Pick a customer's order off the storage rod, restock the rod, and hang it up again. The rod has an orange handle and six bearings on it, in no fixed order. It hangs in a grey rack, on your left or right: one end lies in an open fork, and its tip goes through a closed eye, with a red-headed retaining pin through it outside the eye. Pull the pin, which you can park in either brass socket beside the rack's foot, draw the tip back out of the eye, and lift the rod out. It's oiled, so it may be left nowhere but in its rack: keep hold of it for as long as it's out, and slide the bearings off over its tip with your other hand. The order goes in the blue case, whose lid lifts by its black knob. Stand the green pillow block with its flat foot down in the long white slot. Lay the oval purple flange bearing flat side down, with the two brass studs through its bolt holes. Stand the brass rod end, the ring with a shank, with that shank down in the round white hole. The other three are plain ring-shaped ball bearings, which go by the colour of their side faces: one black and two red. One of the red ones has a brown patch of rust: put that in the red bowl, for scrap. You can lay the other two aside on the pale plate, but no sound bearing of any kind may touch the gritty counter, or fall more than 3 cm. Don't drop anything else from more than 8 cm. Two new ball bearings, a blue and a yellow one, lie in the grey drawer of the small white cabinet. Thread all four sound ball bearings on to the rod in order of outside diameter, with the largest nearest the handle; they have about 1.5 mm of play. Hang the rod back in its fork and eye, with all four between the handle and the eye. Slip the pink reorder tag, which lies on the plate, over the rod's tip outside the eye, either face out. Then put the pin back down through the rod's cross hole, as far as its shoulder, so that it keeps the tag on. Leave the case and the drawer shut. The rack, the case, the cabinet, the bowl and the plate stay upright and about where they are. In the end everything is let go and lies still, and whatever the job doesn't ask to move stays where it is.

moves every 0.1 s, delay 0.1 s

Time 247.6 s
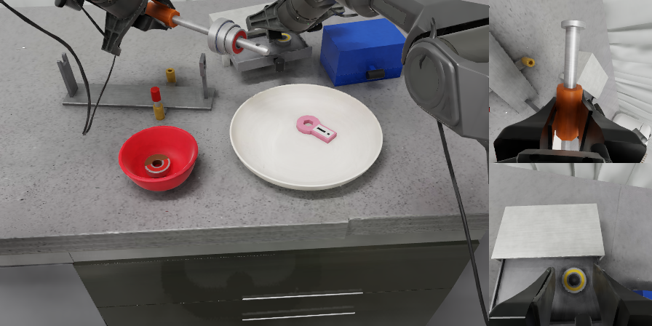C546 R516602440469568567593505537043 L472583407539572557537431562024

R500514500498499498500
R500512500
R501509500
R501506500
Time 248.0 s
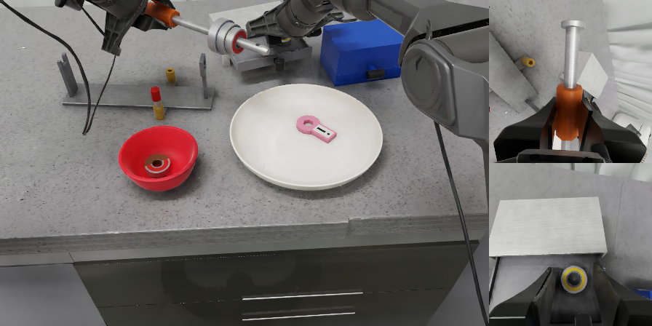C546 R516605440470569566593505537043 L472583407539572557537431562024

R501504500
R500504500
R500504500
R500503500
R501502500500500500494
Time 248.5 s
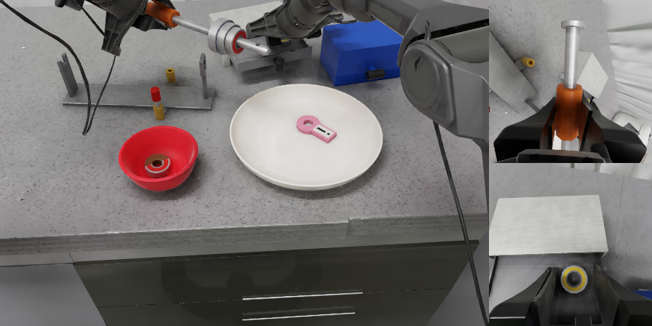C546 R516606440470569565593505537043 L472583407539572557537431562024

R501502500500500500494
hold
hold
hold
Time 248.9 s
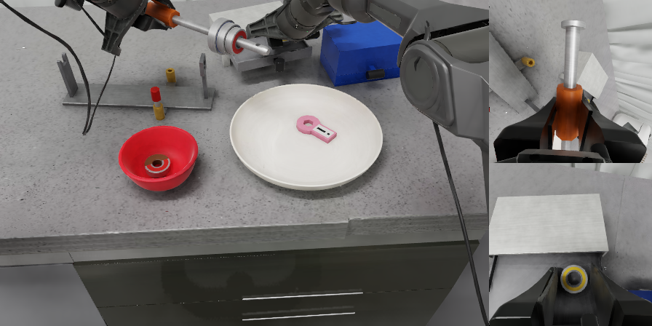C546 R516606440470569565593505537038 L472583407539572557537431562024

hold
R499500500500500500462
R500500500500500500462
R500499500500500500472
